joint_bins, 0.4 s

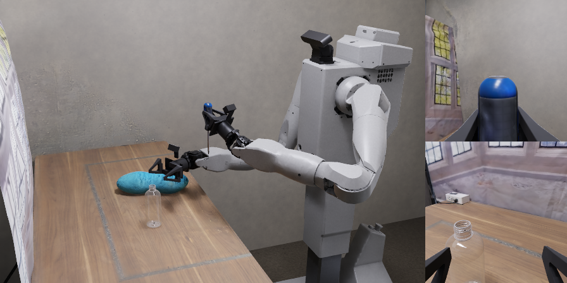R joints -20 -5 13 83 -8 -11 18, 777 -47 180, 87 50 0, 50 -87 1, 89. L joints 52 50 -64 -111 71 -23 10, 577 -11 433, 38 -81 46, -91 -42 0, 34. Torso joints -235. Base. Camera 1111 1710 968, -29 -89 -34, -95 31 0

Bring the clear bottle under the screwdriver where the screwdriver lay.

135 136 137 116 135 145 120 253 128 128 128 128 128 128 128 57 128 128 128 128
